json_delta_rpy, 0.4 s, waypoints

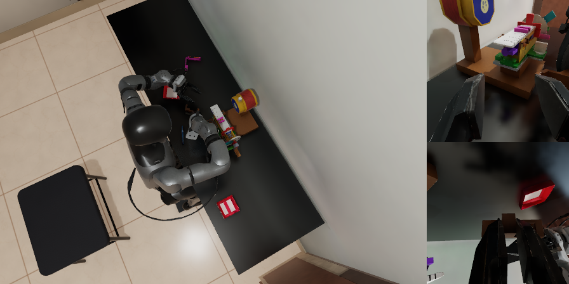R 204 133 107, 5 63 -77, -80 49 34, 12. L 252 200 121, 54 -84 -9, -84 -54 0, 47. Camera 87 -322 1257, 12 25 -96, 90 -44 0

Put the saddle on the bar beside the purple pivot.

{"right": {"position": {"x": 6.1, "y": -6.9, "z": 36.8}, "rotation": {"roll": 1.5, "pitch": 19.3, "yaw": -20.7}, "grip": 0.00}, "left": {"position": {"x": -0.1, "y": -0.2, "z": -0.1}}}
